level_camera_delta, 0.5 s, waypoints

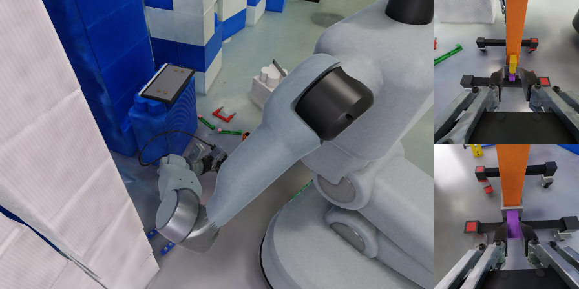R 219 916 781, -58 71 -39, -55 0 83, 18. L 66 871 682, 70 51 50, 58 -1 -81, 25. Camera 1000, 0 75 67, 100 0 0

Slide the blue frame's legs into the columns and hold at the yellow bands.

R493501500500504499482 L466470474495454501501
